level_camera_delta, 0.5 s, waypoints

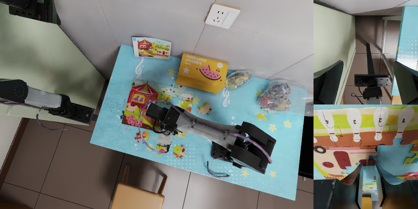R 64 819 96, -1 100 1, -97 -1 23, 21. L -385 529 405, 14 88 46, 97 -2 -25, 87. Camera 832, 0 98 18, 100 0 0

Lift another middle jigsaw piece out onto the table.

R492467503505500510495 L500500500
